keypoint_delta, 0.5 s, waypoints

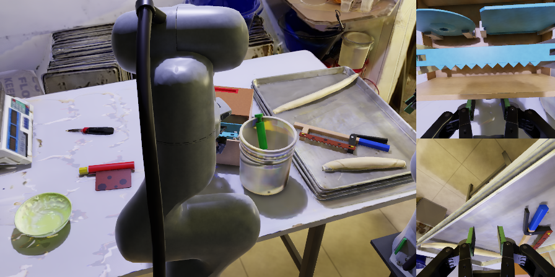R 664 842 1169, -37 91 17, -41 1 -91, 40. L -18 905 1004, 5 96 26, 98 0 -18, 46. Camera 966, -1 64 77, 100 1 0

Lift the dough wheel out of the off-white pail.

R500500500502499504498500496 L499401487500501501500501500
